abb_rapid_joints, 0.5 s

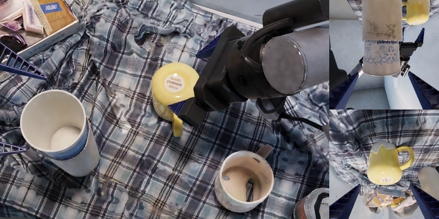R joints -54 -20 26 -71 -58 75 49, 471 21 115, 14 48 -87, -96 28 0, 102. L joints -20 61 -14 -71 139 90 12, 332 217 239, 1 -96 -29, 100 1 0, 103. Camera 142 -5 871, 34 7 -94, 19 -98 0
T_ROB_R: MoveAbsJ [-53.7,-19.7,25.7,-71.3,-57.5,74.9,49.1], vmax, fine, tool0;
T_ROB_R: g_MoveTo 101.8;
T_ROB_L: MoveAbsJ [-20.3,60.7,-13.6,-70.7,138.8,89.8,12.2], vmax, fine, tool0;
T_ROB_L: g_MoveTo 102.8;

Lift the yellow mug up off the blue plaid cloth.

T_ROB_R: MoveAbsJ [-54.8,-14.8,27.2,-59.0,-56.7,67.5,42.9], vmax, fine, tool0;
T_ROB_R: g_MoveTo 103.4;
T_ROB_L: g_MoveTo 103.2;
